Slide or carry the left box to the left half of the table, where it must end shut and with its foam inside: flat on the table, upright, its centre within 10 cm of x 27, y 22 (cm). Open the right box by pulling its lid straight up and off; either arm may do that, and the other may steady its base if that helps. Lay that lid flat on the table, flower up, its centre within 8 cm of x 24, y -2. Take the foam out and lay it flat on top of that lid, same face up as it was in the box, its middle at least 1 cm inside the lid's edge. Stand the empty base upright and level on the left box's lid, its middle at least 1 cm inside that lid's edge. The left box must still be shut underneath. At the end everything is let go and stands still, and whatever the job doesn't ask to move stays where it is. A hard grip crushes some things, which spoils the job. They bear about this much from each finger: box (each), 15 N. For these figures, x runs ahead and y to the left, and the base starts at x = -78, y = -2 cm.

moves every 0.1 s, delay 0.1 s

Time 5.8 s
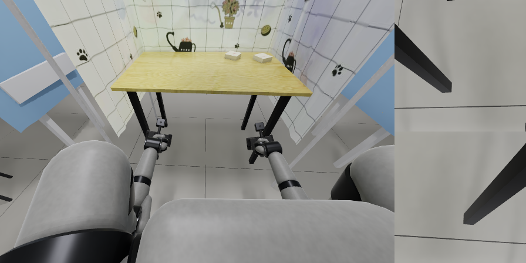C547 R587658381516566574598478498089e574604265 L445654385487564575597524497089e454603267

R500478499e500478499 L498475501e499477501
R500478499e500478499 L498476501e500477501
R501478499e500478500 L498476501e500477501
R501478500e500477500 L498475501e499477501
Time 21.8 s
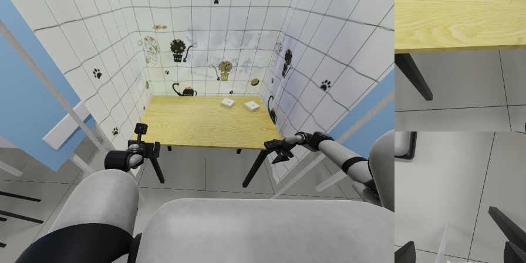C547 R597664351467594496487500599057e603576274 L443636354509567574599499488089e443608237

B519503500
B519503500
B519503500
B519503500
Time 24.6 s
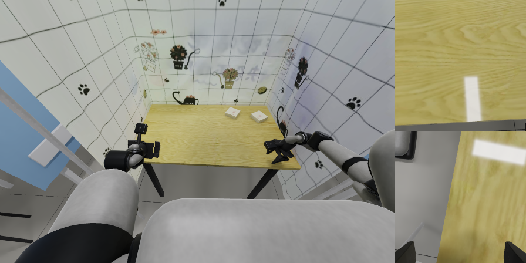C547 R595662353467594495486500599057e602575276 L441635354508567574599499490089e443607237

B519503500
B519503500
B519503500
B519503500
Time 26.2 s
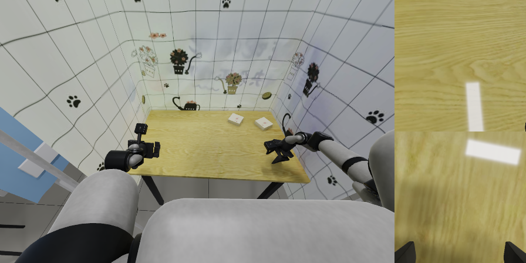C546 R596664355467594495485500599057e603577277 L442636356508567574599499490089e444609238

B519503500
B519503500
B519503500
B519503500
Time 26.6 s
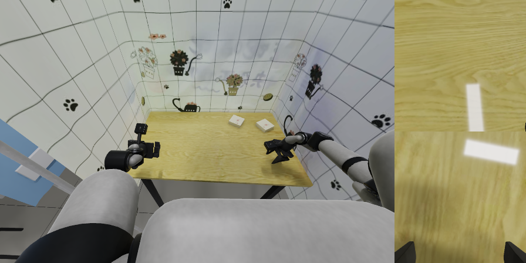C546 R597662354467594495486500599057e604574276 L443634355509567574599499489089e444606238

B519504500
B519504500
B519504500
B519503500
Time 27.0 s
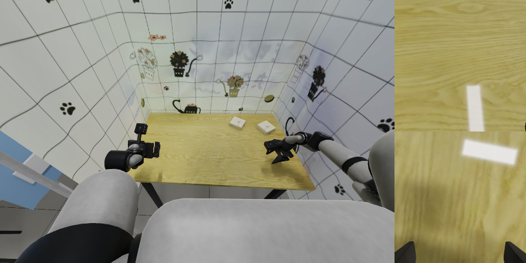C547 R598661351467594496486500599057e605573273 L444633353509567574599499489089e445605236

B519503500
B519503500
B519503500
B519503500
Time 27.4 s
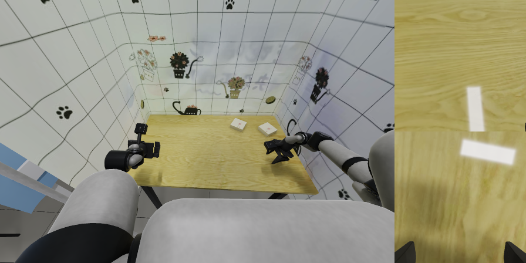C546 R596660355467594495486500599057e602573278 L442633358509567574599499489089e443605240

B519503500
B519503500
B519503500
B519503500
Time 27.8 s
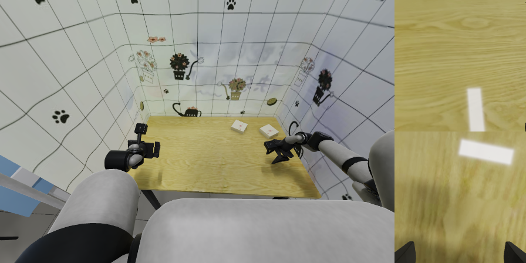C546 R597662355467594495486500599057e604574277 L443634356508567574599499490089e445606238

B519503500
B519503500
B519504500
B519504500
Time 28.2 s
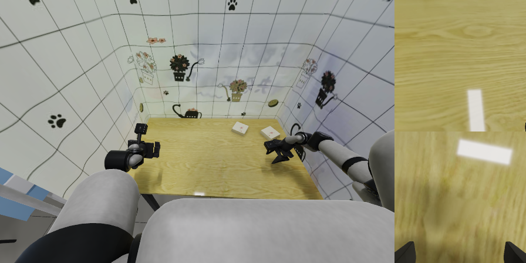C546 R597658353467594495486500599057e603571276 L443631355509567574599499489089e444603238

B519504500
B519503500
B519503500
B519503500
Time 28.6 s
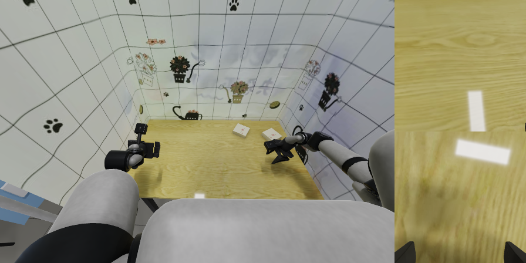C547 R603662353467594495486500599057e610575275 L449634354509567574599499489089e450607237

B519503500
B519503500
B519503500
B519503500
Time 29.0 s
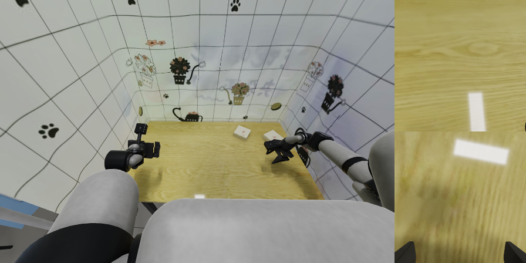C546 R598662352467594495486500599057e604574275 L444634354509567574599499489089e445606236

B519503500
B519503500
B519503501
B519503500
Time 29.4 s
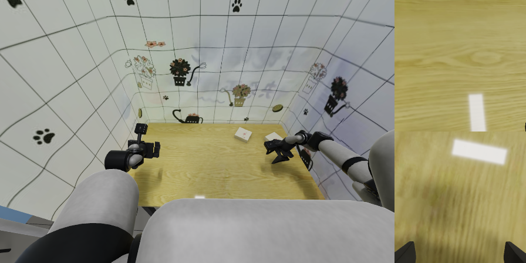C546 R596663353467594496487500599057e602576275 L443636356510567574599499488089e442608239

B519504500
B519504500
B519504500
B519503500
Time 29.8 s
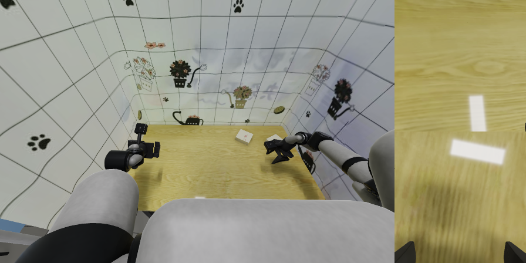C545 R598660358467594495485500599057e606573280 L445633358508567574600499490089e447605240

B519503500
B519503500
B519503500
B519503500
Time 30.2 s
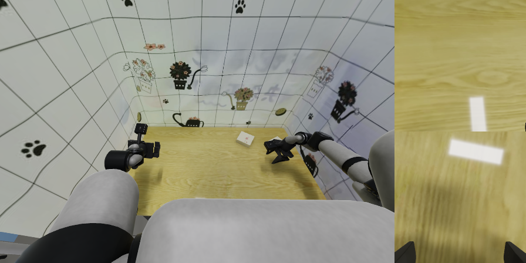C547 R600664351467594495486500599057e607577274 L447636352509567574599499490089e448609235

B519503500
B519503500
B519503500
B519503500
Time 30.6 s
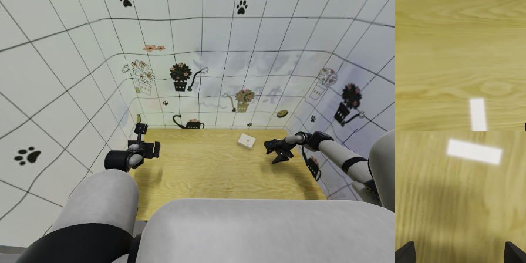C547 R598662354467594495486500599057e605575277 L444635355508567574599499490089e446607238

B519503500
B519503500
B518503500
B518504500
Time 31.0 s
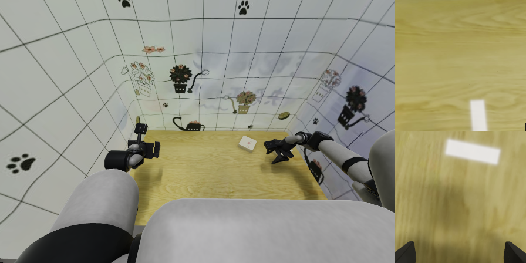C546 R597662352467594495485500599057e605575275 L444635352508567574600499490089e446607235

B519504500
B519504500
B519503500
B519503500
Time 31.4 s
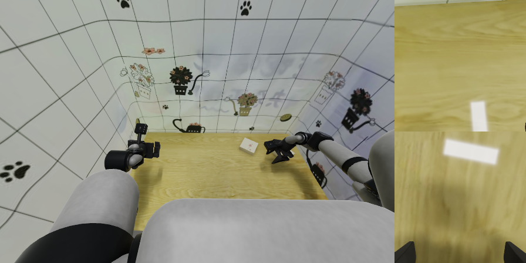C547 R601666352467594495485500599057e609578275 L448638353508567574599499490089e449611236

B519503500
B519503500
B519503500
B519503500
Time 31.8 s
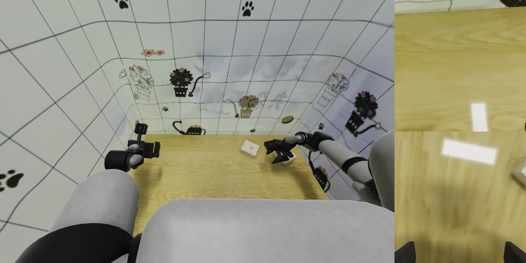C546 R596660353467594496487500599057e603572275 L443632356509567574599499489089e443605238

B519503500
B519503500
B519503500
B519503500
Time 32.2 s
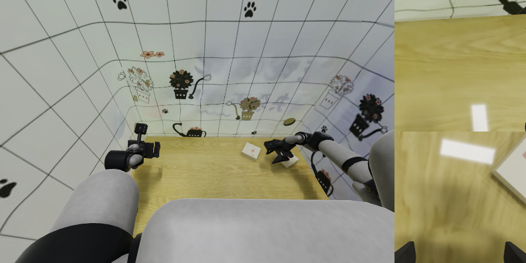C546 R599661355467594496487500599057e605574277 L445633358510567574599499488089e445606241

B519503500
B519503500
B519504500
B519504500
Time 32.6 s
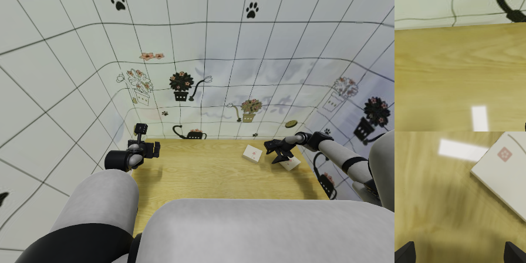C547 R598662353467594495486500599057e605575275 L444634354509567574599499489089e445607237

B519504500
B519503500
B519503500
B519503500
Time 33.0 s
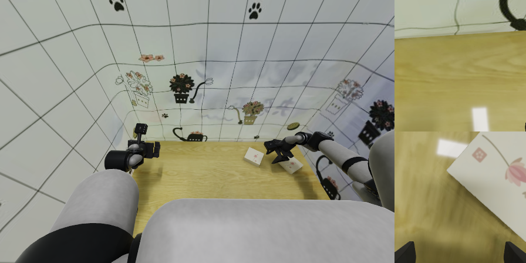C547 R597657350467594496487500599057e603570272 L443630353509567574599499488089e443602235

B519503500
B519503500
B514502500
B509502500
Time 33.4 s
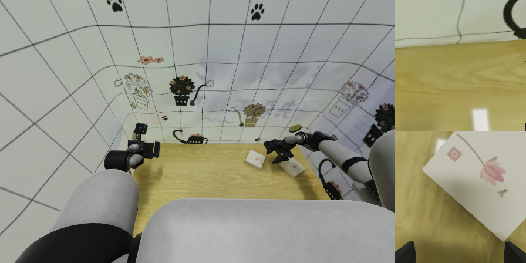C546 R597663355467594495486500599057e604575277 L443635357509567574599499489089e444607239

hold
hold
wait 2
R500501502
R500503504
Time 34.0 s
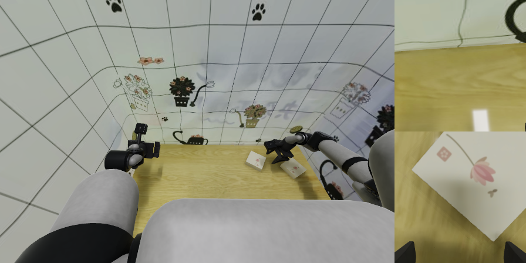C546 R597663354467594495486500599057e603575277 L443635356509567574599499489089e444607239

R499503505
R498501507
R499501507
R499501506
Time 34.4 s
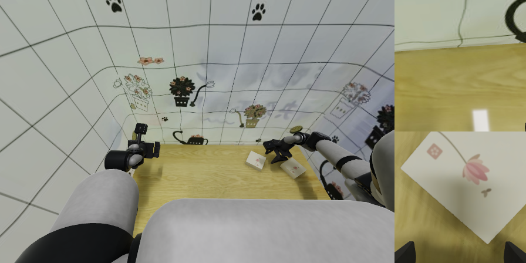C546 R597665356467594496486500599057e601576280 L443635356509567574599499489089e444607239

R499502505
R499502506
R499502505
R497502505
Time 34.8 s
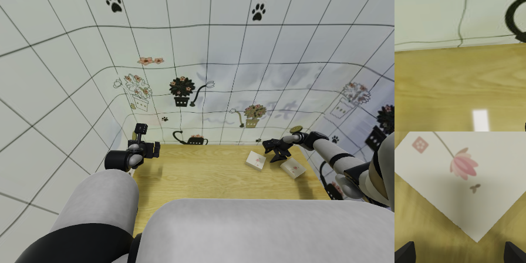C546 R598666358467594496487500599057e597577284 L443635356509567574599499489089e444607239

R498504504
R498503503
R497503503
R497504503
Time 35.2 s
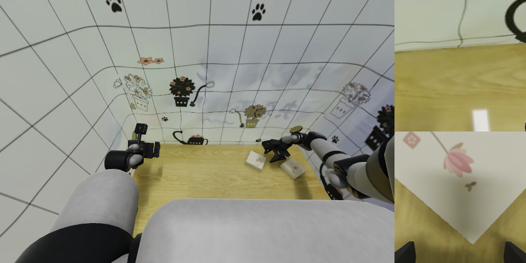C546 R598668359467594495486501599057e593577289 L443635356509567574599499489089e444607239

R497504503
R494505502
R494506500
R498509497
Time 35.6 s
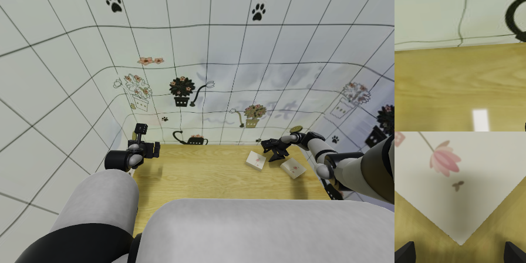C546 R598669361467594497487499599057e589578292 L443635356509567574599499489089e444608239

R499510498
R499512496
R499511497
R499508497
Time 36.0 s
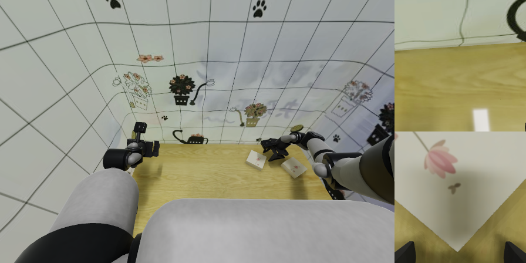C547 R597670359467594497486499599057e587579289 L442634353509567574599499489089e443608236

R499506497
R500504497
R500503497
R500503497
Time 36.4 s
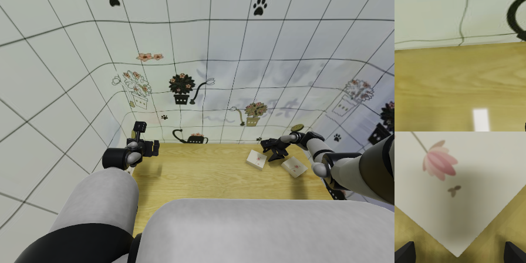C546 R601667360467594497486499599057e591577291 L446631355509567574599499489089e447606238

R500503498
R500503498
R500502499
R500502499
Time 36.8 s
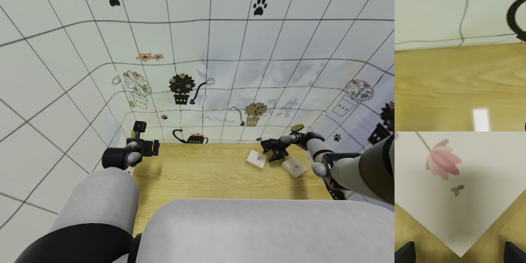C546 R601668359467594496486499599057e591577291 L446630355509567574599499489089e447605238

hold
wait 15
R494502498
R487502497
R481500496
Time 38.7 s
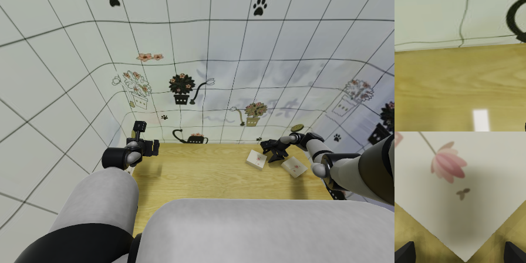C546 R600669358467594495486501599057e591577289 L447629355509566575599499489089e447605238

R479495500 L500502497
R481496496 L499503498
R488500491499503498500 L499503499
R471502488 L500502500
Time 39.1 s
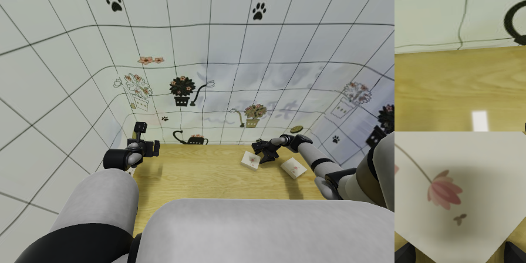C547 R585673357466594496485499599057e590586280 L443634353509566574599498489089e443608236

R461500490
R456500491
R458500490
R457499490
